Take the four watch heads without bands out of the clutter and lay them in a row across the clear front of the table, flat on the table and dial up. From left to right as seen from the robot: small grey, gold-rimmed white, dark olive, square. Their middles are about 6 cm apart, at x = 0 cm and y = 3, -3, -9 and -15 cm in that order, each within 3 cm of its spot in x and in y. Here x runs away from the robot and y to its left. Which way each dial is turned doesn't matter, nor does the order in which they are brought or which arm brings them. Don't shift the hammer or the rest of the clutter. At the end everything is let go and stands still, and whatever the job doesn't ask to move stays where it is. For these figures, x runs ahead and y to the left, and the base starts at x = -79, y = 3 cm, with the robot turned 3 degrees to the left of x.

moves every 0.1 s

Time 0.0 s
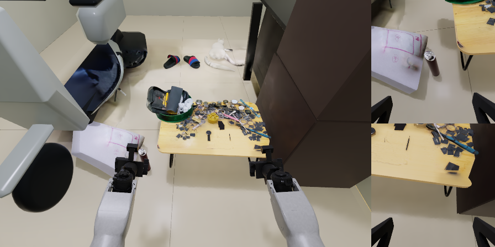C548 R588690357507565576599487502089e580654207 L443685358492561579599516498089e451654207 E500549

R499501487 L498499496498505505500
R498500476499500502500 L496500493496511509500
R498503462498500503500 L490499487493519516500
R499505455497501503500 L480499483491522522500
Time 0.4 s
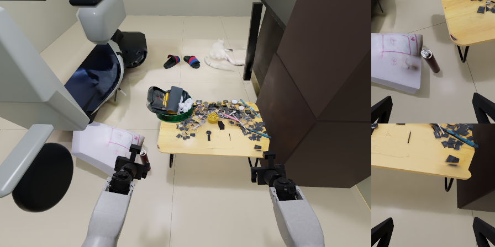C548 R588691348506566575599488502089e580654199 L443685356497564576595526482090e438652206 E500549

R498505452497501503500 L481497480489527526500e407469503
R496505453498500503500 L483497477488532529500e398458508
R496504453498500503500 L481496474486536532500e391447514
R498504453498501503500 L476495471485540536500e385435521
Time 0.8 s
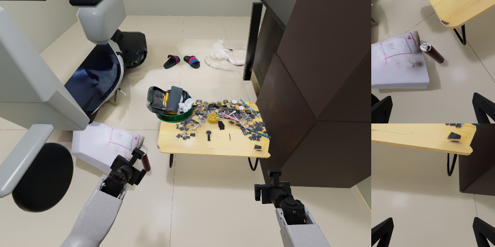C548 R587693330505569572600491502089e579651182 L442685351502570571581540458090e418645206 E500549

R497503453498501504500 L472493469483544540500e382423528
R496503453498500504500 L469493466482548543500e382413534
R497503453498500503500 L466493461478552542500e385404539
R498503454498501503500 L462494456474557541500e390397544
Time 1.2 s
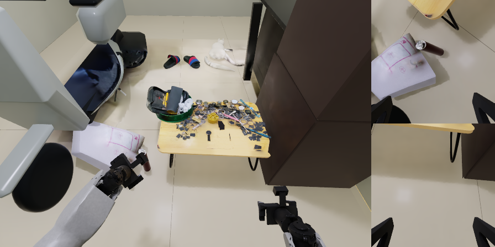C548 R587695311503571570600495501089e578645165 L443683347506577564558550435090e400634211 E500549

R497503454498501503500 L456493452470560540500e398394547
R496503454498500503500 L449492449466562540500e408395549
R497502462498500503500 L443491446463564540500e420400548
R499501471 L437490444461564540500e434409546
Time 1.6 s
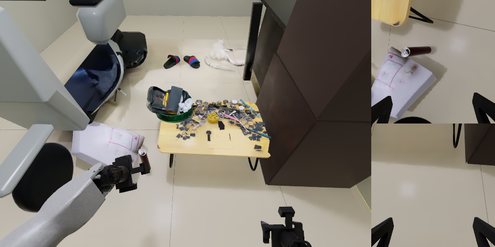C548 R586698294501574567600498501089e577638152 L444683339514588546516544412090e385620220 E500549

R499499486 L432488446462561539500e448421542
R499496498 L431486451464557537500e461435537
R500495503 L437485461470547532500e473451529
R500495503 L445485471476537526500e482464522
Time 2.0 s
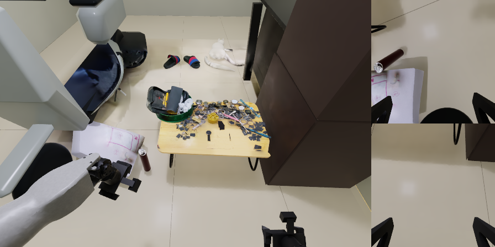C548 R586698292500574567600499501089e576636149 L435682326504599513460513409090e376607229 E500549

R500496502 L459486486486522517500e489477514
R499498501 L476490502496508508500
L490496504
L496502499
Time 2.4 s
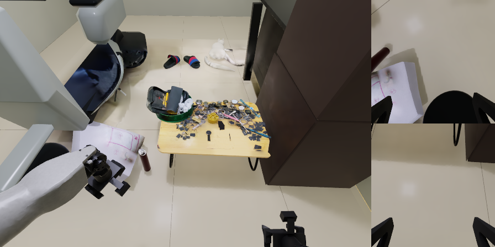C548 R585697292500574568600499501089e576636149 L426678324494600506448502415090e373601232 E500549

L497503498
L497502499
L496501500
L497501500
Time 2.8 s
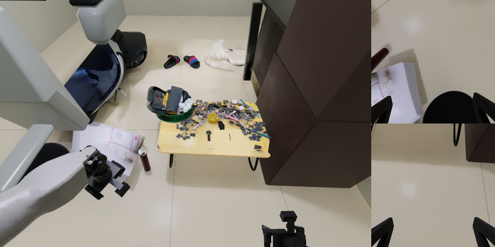C548 R585697292500574568600499501089e576636149 L426678324494600505448501415090e373601232 E500549

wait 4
B505500496
B510501492
B514501490
B518502488
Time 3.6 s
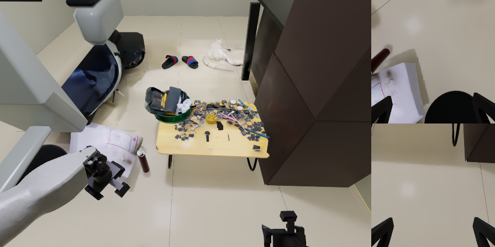C549 R583697290500574568600499501089e574637147 L424679322494600505448501415090e371602230 E500549

B519502487
B520503487
B520503486
B520503487
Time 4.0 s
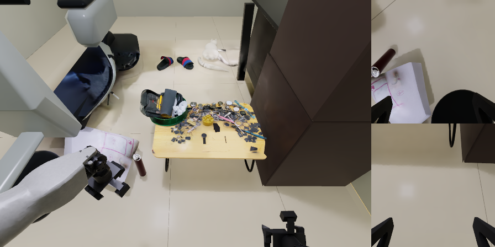C549 R582696293501574568600499500089e572635150 L423678326494600505447501415090e369600234 E500549

B520503487
B520503487
B520503487
B520503486
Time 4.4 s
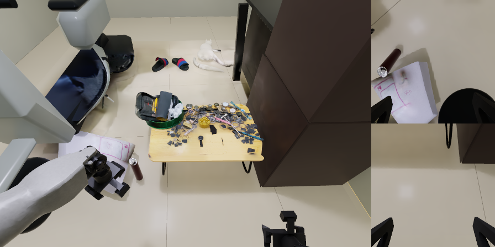C548 R585698292501574568600499500089e574637149 L426680324494600505447501415090e372602233 E500549

B520503486
B519503487
B519503487
B519503487
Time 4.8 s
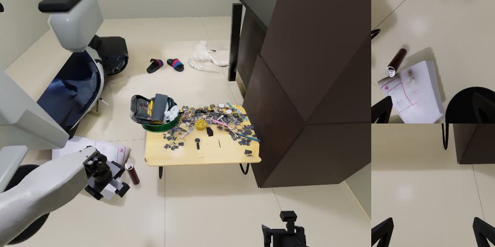C548 R584696295500574568600499501089e574635152 L425678327494600505447501415090e371600235 E500549

B520503487
B520503486
B520503487
B520503487
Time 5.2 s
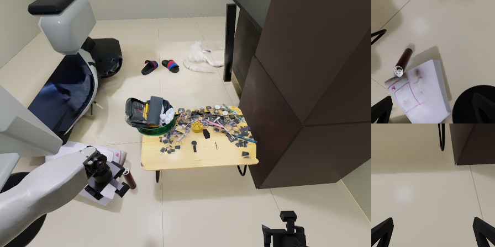C549 R585697295500574568600499501089e575636152 L425678327494600505448501415090e372601235 E500549

B520503487
B519503487
B519503486
B519503487
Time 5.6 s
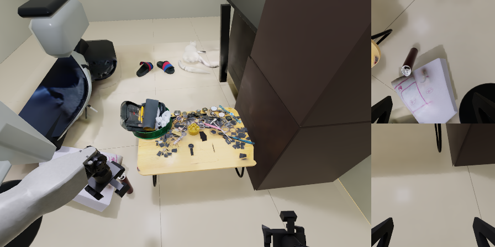C548 R587695295500574568600499502089e579635152 L427677325494600505449501414090e375600232 E500549

B520503487
B520503487
B520502487
B520502486
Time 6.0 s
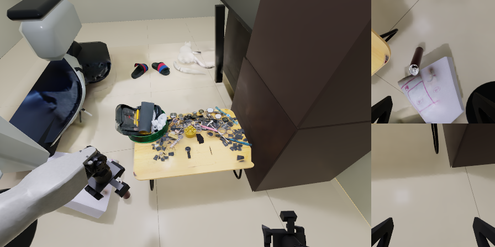C548 R585696299500574568600499501089e576635155 L426677330494600505448501415090e373600238 E500549

B520502487
B520502487
B520502487
B520501486
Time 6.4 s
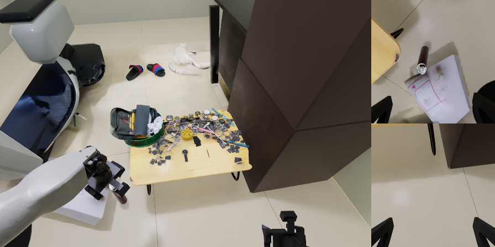C549 R586698291501574568600499500089e575637148 L427680324494600505447501415090e373602233 E500549

B520501486
B520501487
B520501487
B520501487
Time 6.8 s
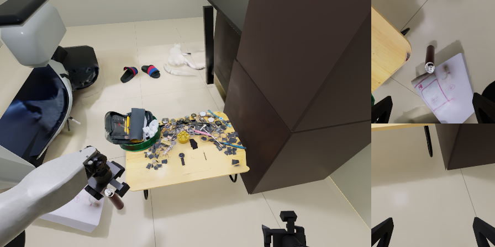C548 R587698293500574568600499501089e578637150 L428680324494600505448501415090e375603232 E500549

B520502487
B520502487
B520502487
B520501487
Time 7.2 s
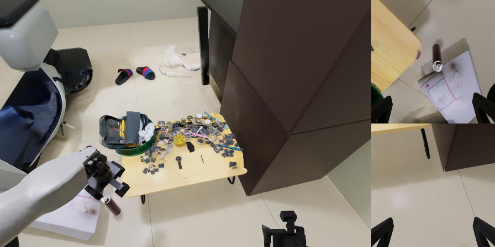C548 R585692295500574568600499501089e576631152 L425674326494600505448501415090e373596234 E500549

B520501487
B520501487
B520501487
B520502486
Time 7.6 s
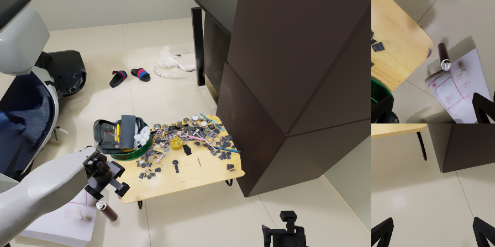C548 R583696292500574568600499500089e573635149 L424678324494600505447501415090e371601233 E500549

B520502487
B520502487
B520501487
B520501486
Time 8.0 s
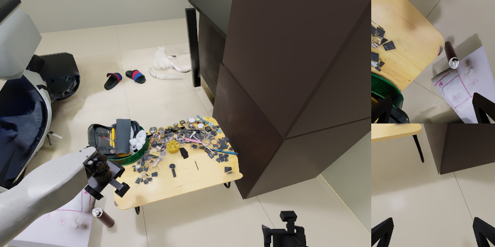C548 R584695294501574568600499500089e574634151 L425677326494600505447501415090e371599234 E500549

B520501486
B520501487
B520502487
B520502487
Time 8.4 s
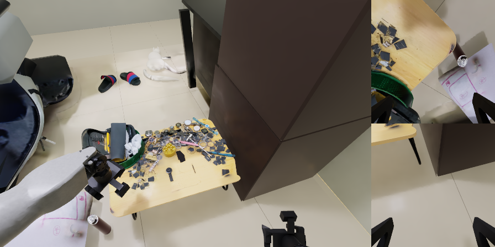C548 R586698294501574568600499500089e575637151 L427680327494600505447501415090e373602235 E500549

B520502487
B520502486
B520501487
B520501487
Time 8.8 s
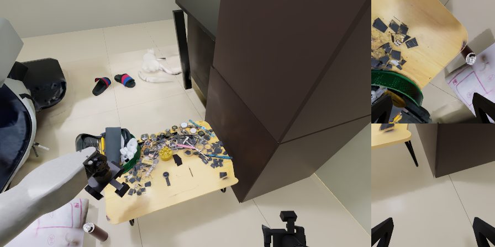C548 R585697295500574568600499500089e575636152 L426679327494600505447501415090e373601235 E500549

B520501487
B520502486
B520502486
B520502487
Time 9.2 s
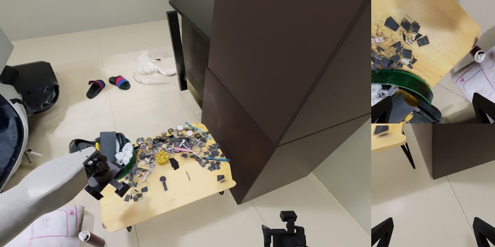C548 R585696293500574568600499501089e576635150 L426678325494600505448501415090e373601233 E500549

B520502487
B520501487
B520501487
B520501486
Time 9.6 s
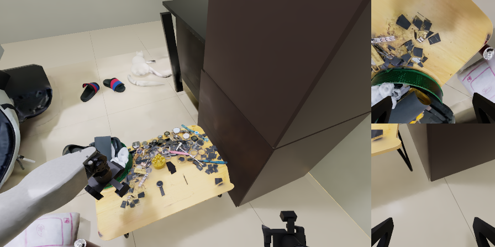C548 R582697293500574568600499501089e573636150 L423679324494600505448501415090e370602232 E500549

B520502486
B520502487
B520502487
B520502487
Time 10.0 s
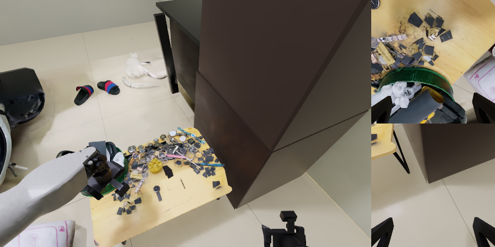C549 R584695292501574568600499500089e574634149 L425676325494600505447501415090e371599233 E500549

B520502487
B520502487
B520502487
B520502487
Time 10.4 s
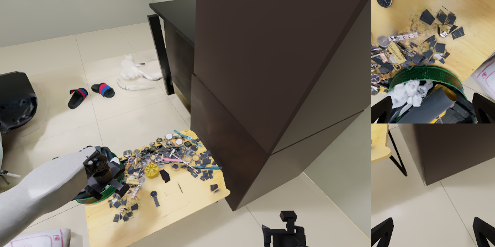C548 R583695294500574568600499500089e573634151 L424677326494600505447501415090e371599235 E500549

B520501487
B520501487
B520501487
B520502487
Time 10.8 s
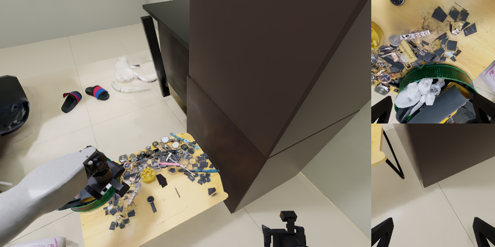C548 R584696295500574568600499501089e576635151 L425678325494600505448501414090e372600233 E500549

B520502487
B520502486
B520502486
B520502487
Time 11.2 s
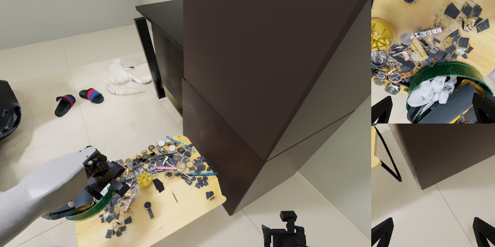C548 R582696297500574568600499501089e573635154 L423677328494600505448501415090e370600236 E500549

B520502487
B520502487
B521502487
B521502487
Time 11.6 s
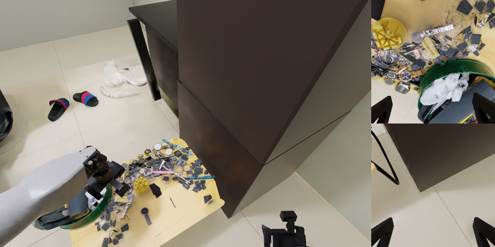C548 R583696294501574568600499500089e573635151 L424677326494600505447501415090e370600234 E500549

B521502487
B520502487
B520502486
B520502486
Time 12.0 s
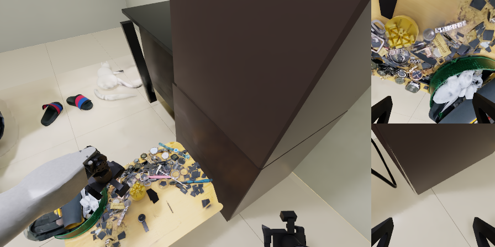C548 R590697294500574568600499501089e581636151 L431679325494600505448501415090e378602233 E500549

B520502487
B520502487
B520502487
B520502487
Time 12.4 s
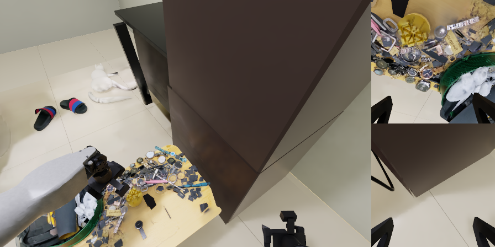C548 R583694294500574568600499501089e573634151 L423676326494600505448501415090e370599234 E500549

B520502486
B520502487
B520502487
B520502487
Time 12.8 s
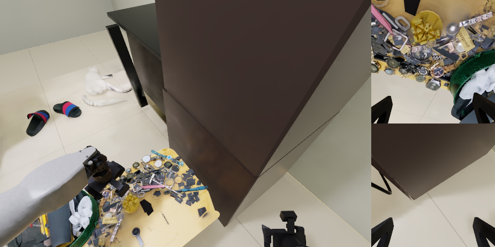C549 R583696293501574568600499500089e573636149 L424678325494600505447501415090e371601233 E500549

B520502487
B520502486
B520502486
B520502486
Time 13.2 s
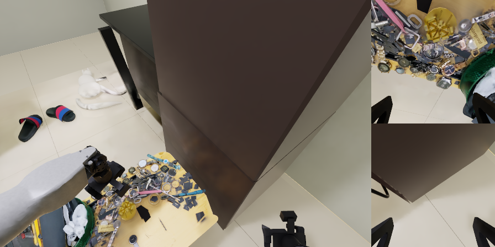C547 R584694297501574568600499500089e574633153 L425676329494600505447501415090e371599237 E500549

B520502487
B520502487
B520502487
B520502487
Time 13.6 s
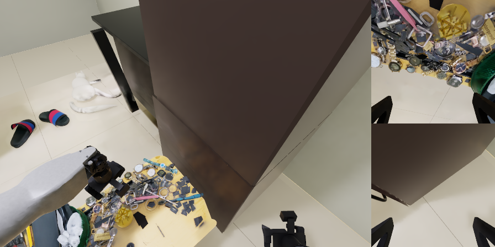C547 R587695296500574568600499501089e577635152 L427677327494600505448501415090e374600235 E500549

B520502487
B520502487
B516502491
B511501495
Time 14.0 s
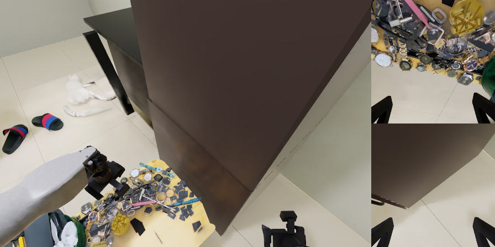C548 R585694297500574568600499500089e575633154 L426676329494600505447501415090e373598237 E500549

B506501498
hold
hold
hold
hold
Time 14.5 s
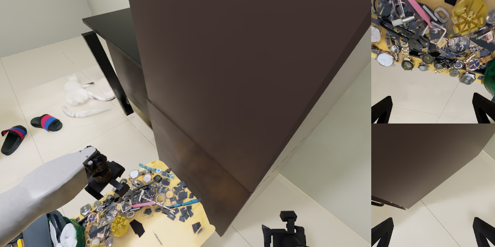C548 R585699298500574568600499502089e577638155 L425681328494600505449501414090e373603235 E501552

E543615
E543615
E522569
E501514
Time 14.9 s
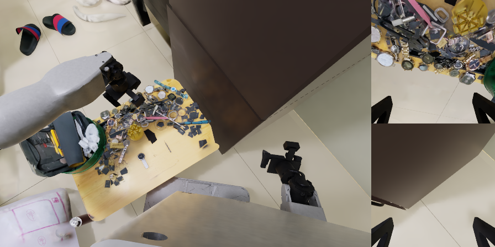C571 R593688283511574567599499485089e562628143 L440670339494600506435501424090e374593256 E509572

hold
hold
L509510507500505500466
L519519514500509500466
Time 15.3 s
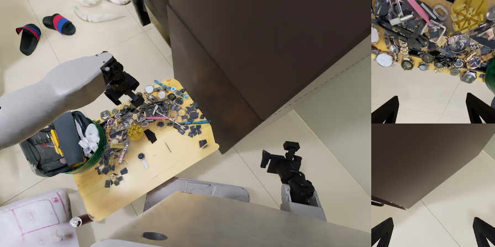C571 R593688283511574567599499486089e562628143 L440672340493600506432499427065e375594257 E509572

L533530524500514500480
L531522518500512498500
L535523523501513498500
L521516517501509500500
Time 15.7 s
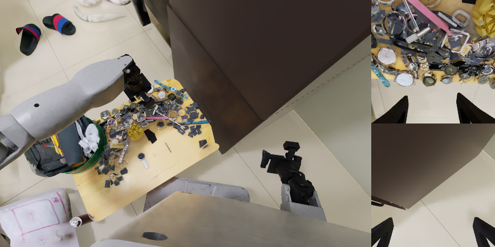C571 R593688283511574567599499485089e562628143 L451683347495600506420499440054e386604263 E509572

L523523526501511501500
L525517517500510499500
L532524523501513499500
L526516516501510498500
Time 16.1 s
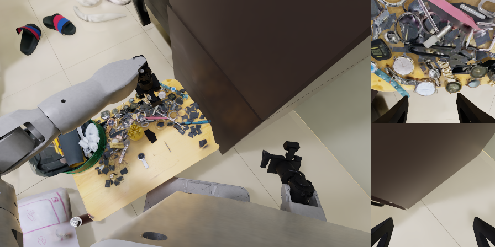C571 R593688283511574567599499485089e562628143 L459691353497600507412500453054e394609268 E509572

L524522522501511501500
L534528524500516499500
L523531521501511500500
L519526510501504499500
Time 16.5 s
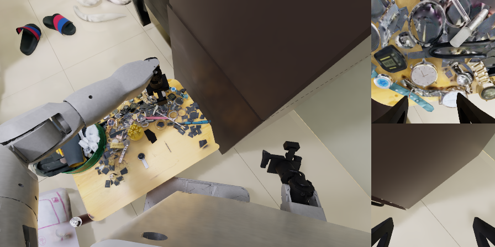C571 R593688283511574567599499485089e562628143 L467703361497600508405500468054e406613275 E509572

L508519503
L498517500
L497510501
L500506501
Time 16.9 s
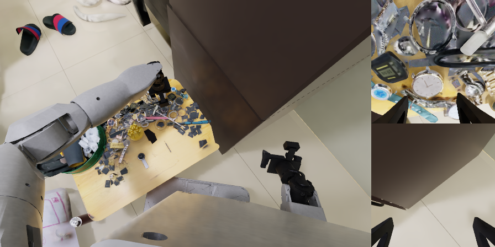C571 R593688283511574567599499485089e562628143 L469709362497600509405500468054e410615276 E509572

L501502500
L503501500
L503501499
L502500500
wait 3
L502503501
L503505502
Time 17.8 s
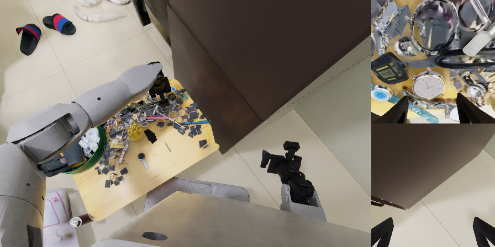C571 R593688283511574567599499485089e562628143 L469710362497600509405500469054e411616276 E509572

L503506502
L503506502
L502506503
L500504503
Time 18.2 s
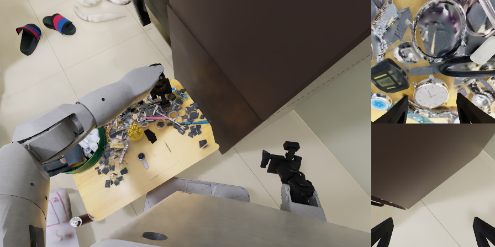C571 R593688283511574567599499485089e562628143 L470713362497600509405500469054e413617276 E509572

L500504503
L500505502
L500505502
L501505501
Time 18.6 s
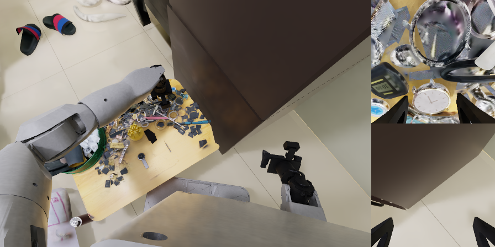C571 R593688283511574567599499485089e562628143 L470715362497600509405500469054e414617277 E509572

L500506501
L500504502
L499503501
L500502501
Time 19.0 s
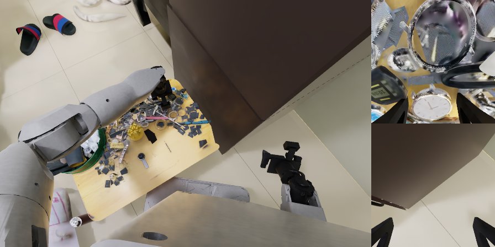C571 R593688283511574567599499485089e562628143 L470717363497600509405500469054e415618277 E509572

hold
L500500500
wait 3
L500500500500500500495
L500500500500500500495
L500500500500500500490
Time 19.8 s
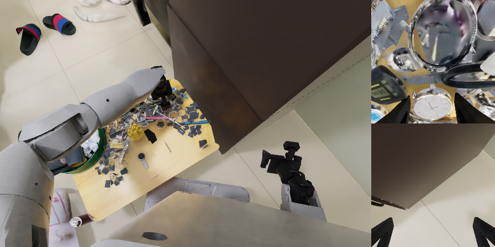C571 R593688283511574567599499485089e562628143 L470717363497600509405500469047e415618277 E509572

L500500500500500500490
L500500500500500500490
L500500500500500500490
L500500500500500500495
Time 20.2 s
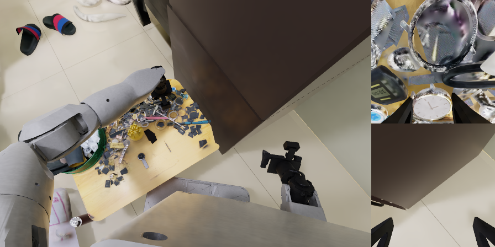C571 R593688283511574567599499485089e562628143 L470717363497600509405500469042e415618277 E509572

L500500500500500500495
L500500500500500500495
L500500500500500500505
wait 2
L499494500
L498488499
L499473499
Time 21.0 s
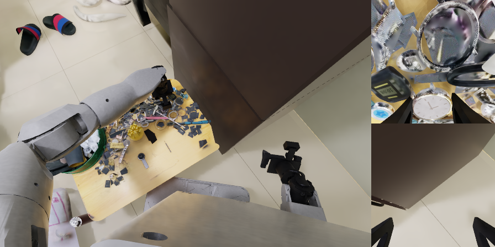C571 R593688283511574567599499485089e562628143 L472715362498600508405500470042e414617276 E509572

L496461501
L493462482501497500500
L492469461501494500500
L492488438499494500500
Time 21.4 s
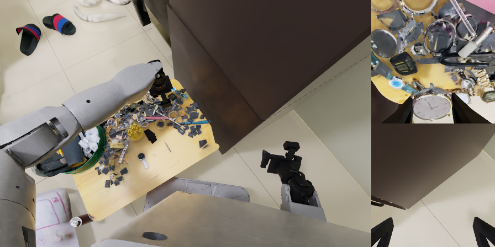C571 R593688283511574567599499485089e562628143 L472699354499599511407503465042e403614271 E509572

L491505425498494501500
L491509423498493501500
L492505426498493501500
L493503429499493501500
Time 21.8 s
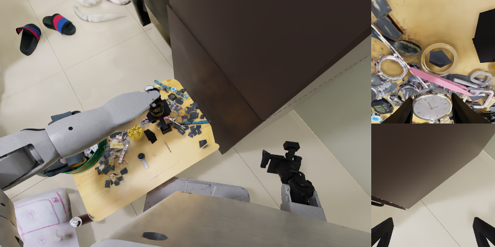C571 R593688283511574567599499485089e562628143 L470702325497600509411502455042e391613257 E509572

L493502431499493501500
L492503430499493501500
L491503429499493501500
L492503429499493501500
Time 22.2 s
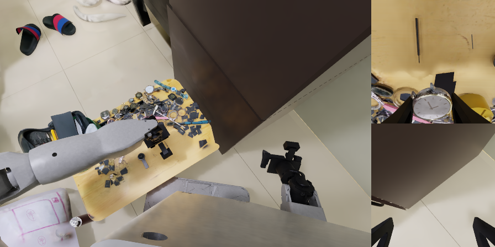C571 R593688283511574567599499485089e562628143 L469702298496600508416501446042e382610244 E509572

L493502429499493500500
L494504435499494500500e486494466
L494505439499494501500e489496468
L496513452499496501500
